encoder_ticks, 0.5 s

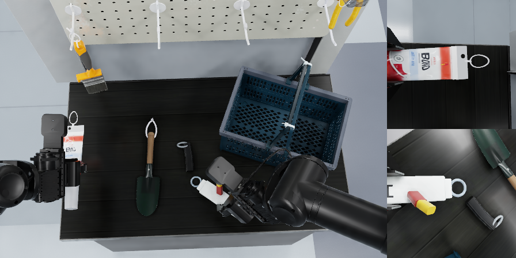R joints -42 -44 79 -100 -68 52 -16, 367 -113 58, 22 27 -94, 78 -62 0, 36. L joints -35 50 -55 -91 100 48 46, 467 263 116, 35 -1 -94, -4 -100 0, 41. Camera 147 -12 1186, 35 -2 -94, -7 -100 0
1576,1552,2944,914,1278,2636,1868,36,1654,2616,1427,1015,3180,2593,2569,41

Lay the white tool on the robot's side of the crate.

1602,1438,2971,878,1340,2564,1943,0,1665,2538,1376,1157,3057,2536,2454,0
